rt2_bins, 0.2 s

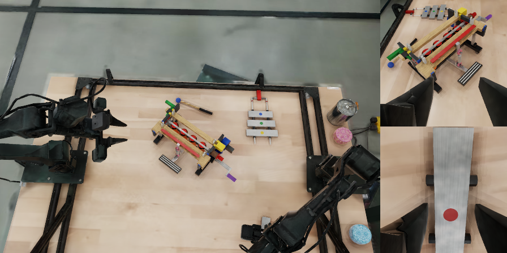R -220 -238 14, -1 1 -100, 15 99 1, 42. L 47 229 244, 16 -79 -59, -99 -14 -8, 42. Camera -305 29 1070, 42 0 -91, 3 -100 2

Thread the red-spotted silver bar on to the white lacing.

0 129 127 129 128 128 128 121 128 128 128 128 128 128 120
